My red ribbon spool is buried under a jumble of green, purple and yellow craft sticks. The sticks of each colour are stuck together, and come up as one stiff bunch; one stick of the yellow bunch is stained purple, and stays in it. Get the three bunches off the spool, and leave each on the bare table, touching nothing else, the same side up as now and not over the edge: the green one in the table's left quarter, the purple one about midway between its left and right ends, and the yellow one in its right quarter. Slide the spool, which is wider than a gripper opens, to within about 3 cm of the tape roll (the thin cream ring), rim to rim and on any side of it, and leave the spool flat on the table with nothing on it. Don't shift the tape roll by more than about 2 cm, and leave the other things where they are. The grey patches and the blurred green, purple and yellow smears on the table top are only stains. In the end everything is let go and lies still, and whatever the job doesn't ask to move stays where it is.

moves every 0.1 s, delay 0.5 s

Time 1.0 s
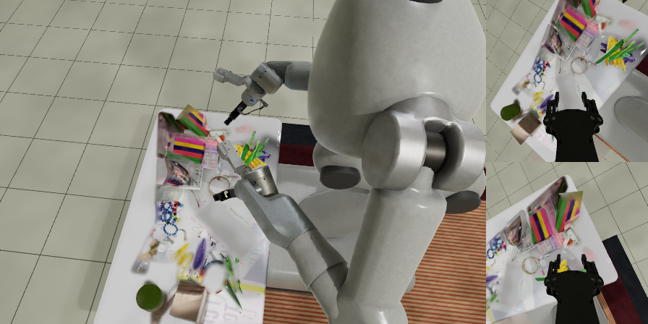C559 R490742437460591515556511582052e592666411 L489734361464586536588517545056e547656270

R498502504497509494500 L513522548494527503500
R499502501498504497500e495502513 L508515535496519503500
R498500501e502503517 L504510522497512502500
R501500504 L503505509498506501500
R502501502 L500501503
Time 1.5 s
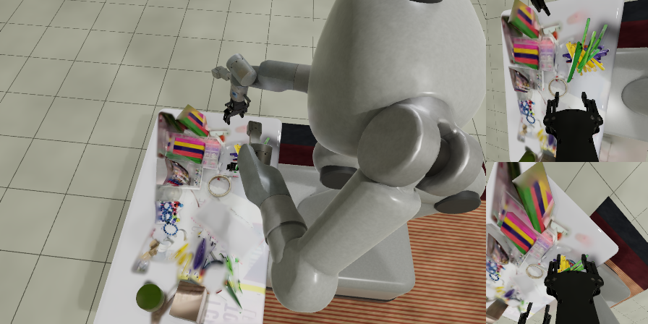C559 R493747441491599509584502555052e574669411 L499748388482590540596524490056e527658289

hold
hold
hold
hold
L498509502
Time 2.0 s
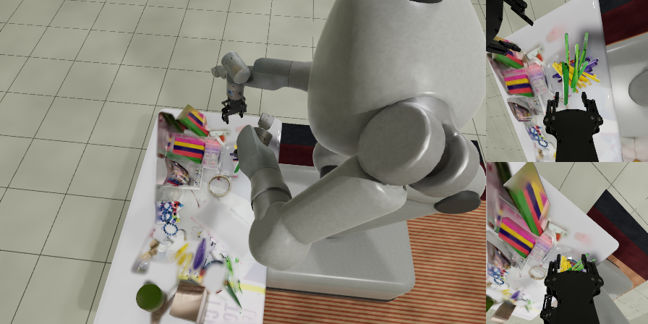C559 R493747442495600507587501550052e571669415 L503754401489592539590526465056e520657306

L497517505
L499521507
L500521508
L501516506
L501510504
L502506503
L501505502
L502503501500500499460
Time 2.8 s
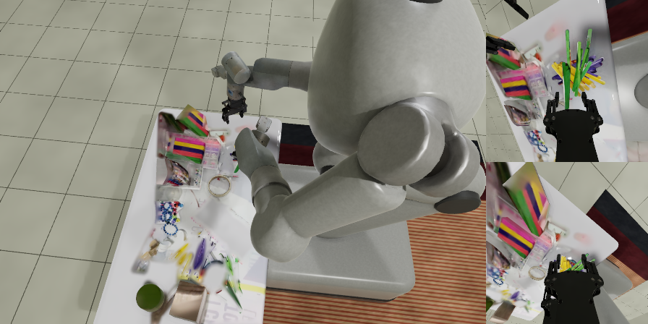C559 R493747442496600507587500550052e571669415 L502760403488592539590526465056e521658310

L502501501500500500460
L502500501500500500460
L502500501500500500462
L502500501500500499462
L502500500501500499462
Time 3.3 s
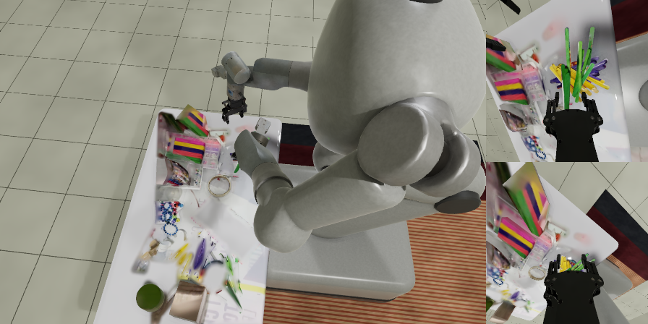C559 R493747442496600507587500550052e571669415 L501764404488592538590526465050e522659315

L501495500
L501491500
L500481501
L499474500
L498475500
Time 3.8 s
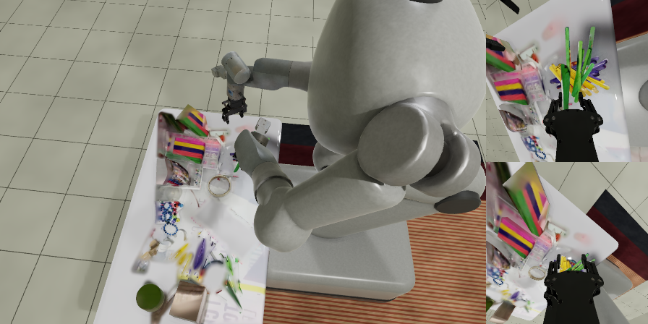C559 R493747442496600507587500550052e571669415 L501764404488592538590526465039e522659315

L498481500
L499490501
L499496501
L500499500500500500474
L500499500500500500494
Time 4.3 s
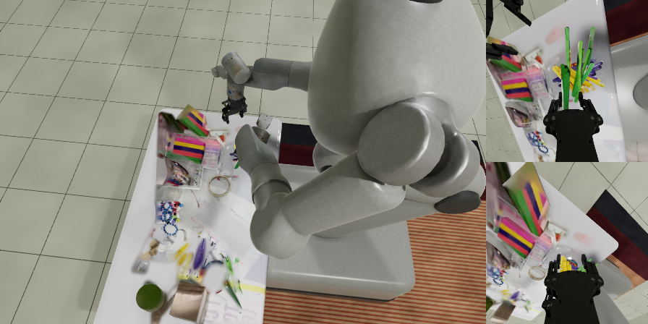C559 R493747442496600507587500550052e571669415 L502757404489592538590526465039e520658311

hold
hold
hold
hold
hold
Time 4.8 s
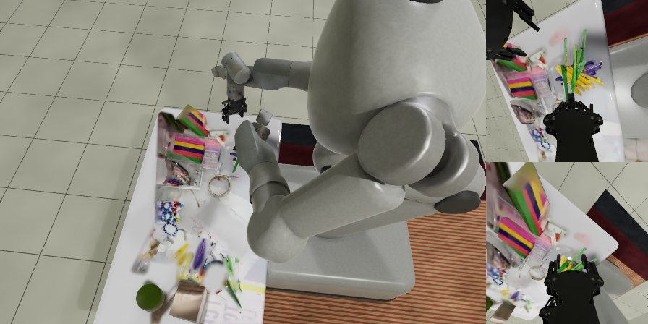C559 R493747442496600507587500550052e571669415 L502753405489591539590526465000e519657309

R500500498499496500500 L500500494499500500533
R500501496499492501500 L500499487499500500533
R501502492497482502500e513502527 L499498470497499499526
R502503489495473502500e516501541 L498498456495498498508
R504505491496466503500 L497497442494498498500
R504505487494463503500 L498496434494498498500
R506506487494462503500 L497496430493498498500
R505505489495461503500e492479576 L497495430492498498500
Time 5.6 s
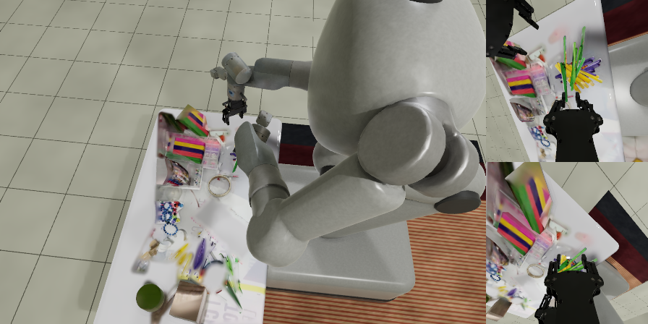C559 R493748440494600504582503558052e572669418 L502753401489592538590525465028e518656305

R505505489495461503500e478470580 L497494431493498498500
R504505493496461503500 L497495431493498498500
R502505492496461503500 L497495430493498497500
R501504491495461504500 L497495431493497498500
R500503490494461504500e453468524 L496495431493497498500
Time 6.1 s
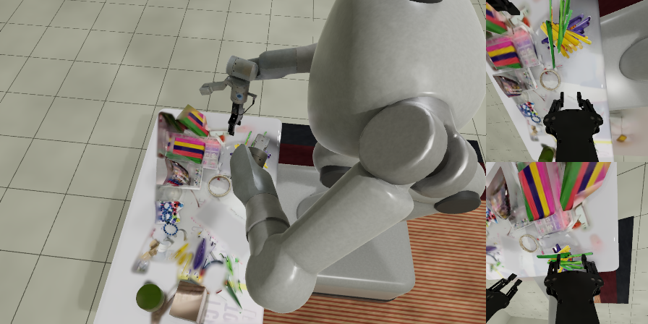C559 R494750430490598486533517593052e575667442 L501751371491596527592518465032e517650285

R500503490495461504500 L498495431493498498500
R497503490495461505500 L496494430492498498500
R498503487494461504500 L498495430492498498500
R498502486494465503500 L497495439494498498500
R498502486495469503500 L499496445494498498500
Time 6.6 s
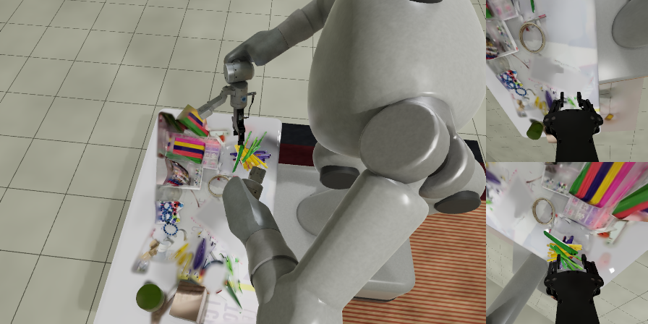C559 R497753422500595469464529589052e560652469 L500748337495599515594510467032e521638265

R498501491497479503500 L498497462496498499500
R498500493498487502500 L499498476
R498500497499494500500 L499499489
R498500498 L500500495
R499499498
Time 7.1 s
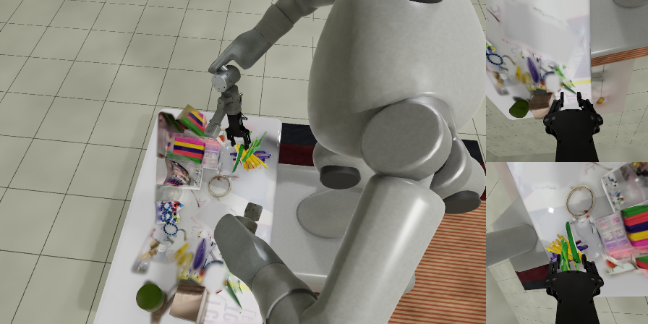C559 R498755415517592464416533544052e542644469 L499745305499600503595502469032e527626252

R499499498
hold
hold
hold
hold
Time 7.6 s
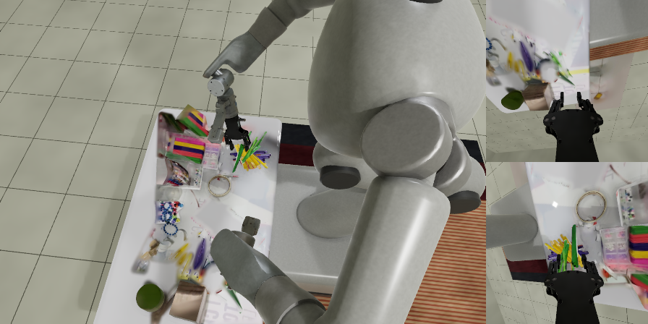C559 R498756413521591465410532529052e537644466 L498744296500600501596501471032e530623249

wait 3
R500504496
R500507493499499500500
R501514486
R502520482499499499500
R504519484
R505514491
R504511497
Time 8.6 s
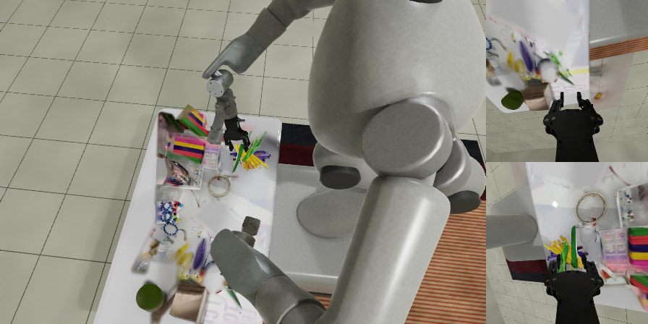C559 R497756412521591464410532528052e536644464 L498745296500600501596501471032e530623249

R503509497
R502507497
R502505498
R501503499500500500460
R501501500500500500460
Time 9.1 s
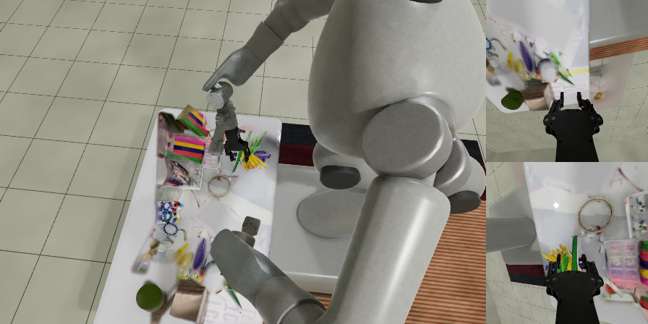C559 R498763406522590463409533527052e534648457 L498745296500600501596501471032e530623249

R501501500500500500460
R501501500500500500461
R501501500500500500461
R501501500500500500461
R501496500
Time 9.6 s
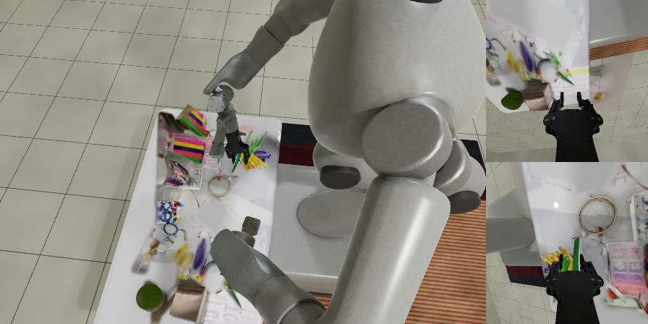C559 R499766405523590464410533527040e534650454 L498745296500600501596501471032e530623249

R501490500
R500481501
R498474502
R496475501
R496480501
R497489500
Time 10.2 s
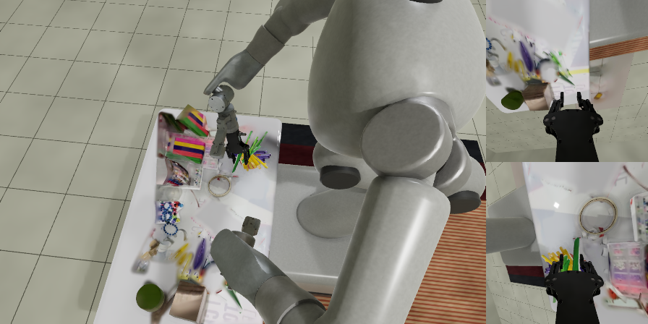C559 R499765405523590464410534526039e534649455 L498745296500600501596501471032e530623249

R498495500
R498498500
R498498500
R498498500
R498498500
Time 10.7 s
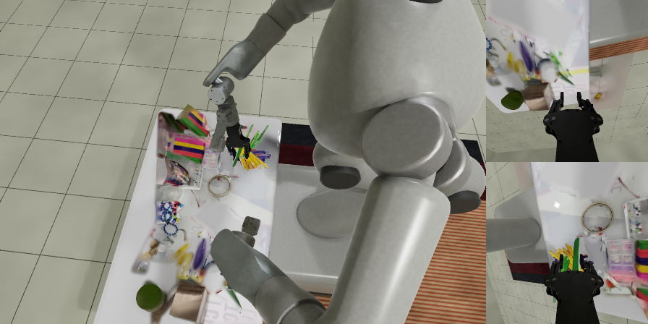C559 R500756405523590464409533526039e536645462 L498745296500600501596501471032e530623249

R498499500
R498499500
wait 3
R498501493501501502490
R498503486502502504490
R497507467505504507490
R496510452508505510490
R497506436509506512490
R497503431510507513490
R497507430509507513490
R498513431509507513490
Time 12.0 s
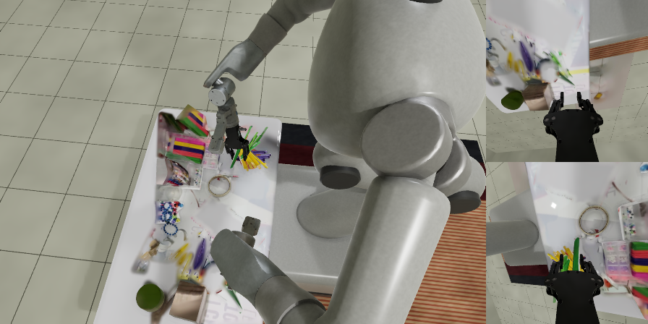C559 R497756402517593467409528531039e536647461 L498745296500600501596501471032e530623249

R500523442508506511490
R502529448506505508490
R502528471504503504490
R504522486
R502515500
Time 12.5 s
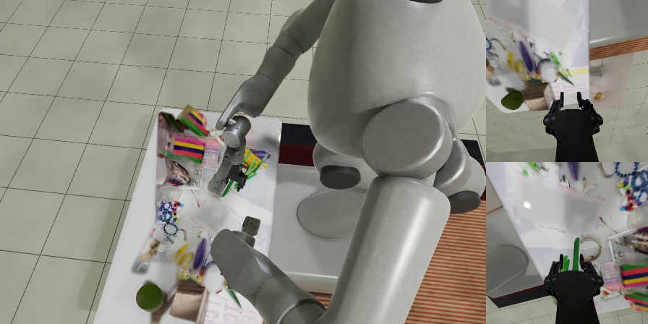C559 R492761374491598485411498545039e539658441 L498745296500600501596501471032e530623249

R502510500
R501505499
hold
R501500499500500500514
R501500499500500500510
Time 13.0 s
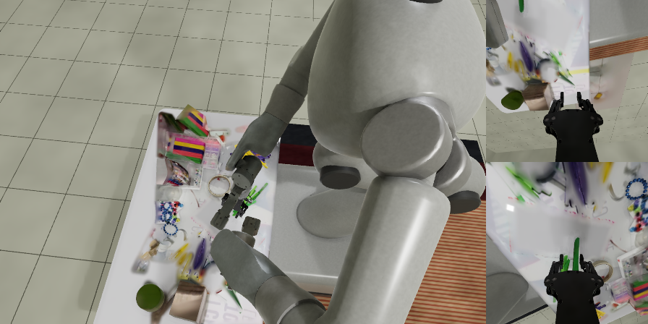C559 R491772358480598494415486550039e542662416 L498745296500600501596501471032e530623249

R501500499500500500508
hold
hold
hold
hold
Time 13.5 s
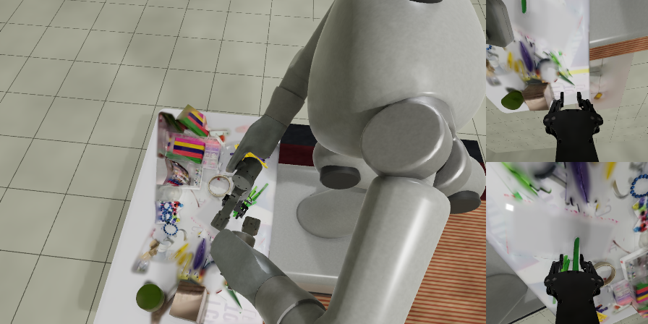C559 R491774358480598494415486550044e542662414 L498745296500600501596501471032e530623249

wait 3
R501493501
R503486501
R503480508500506500500
R504476515499511499500
R505480527498524498500 L499502507
R504485538498535497500 L499504513500501500500
R508491542497541495500 L499507532501503500500
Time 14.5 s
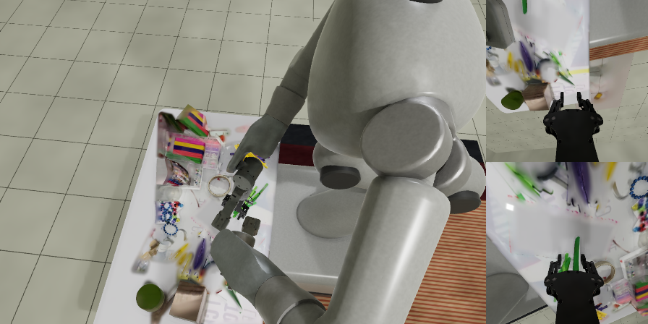C559 R492772358480598494415486550048e543663415 L498745296500600501596501471032e530623249

R508493543497542495500 L498510544502505501500
R509495541497543495500e536505487 L497512557503506501500
R508496540496543496500e528502485 L497514559503506500500
R504497543498542496500 L497514562503506500500
R505497542497542496500 L497514561502506501500
